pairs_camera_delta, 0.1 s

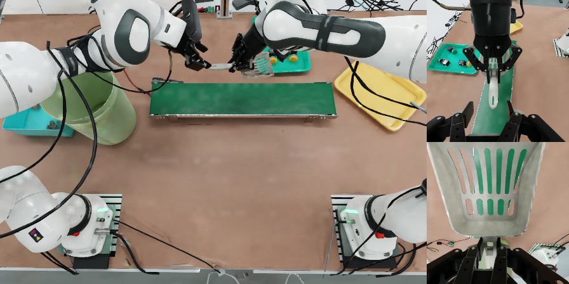R 63 -258 862, -49 36 79, 17 93 -32, 25. L -24 -267 801, 61 15 78, 17 94 -31, 60. Camera 1034, -2 -32 -95

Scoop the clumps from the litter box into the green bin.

R: position x=-4 y=-3 z=-6 rotation rx=-0.5 ry=-1.8 rz=+0.6 grip=-25 | L: position x=-1 y=+1 z=+0 rotation rx=-0.1 ry=+0.1 rz=+0.1 grip=-1
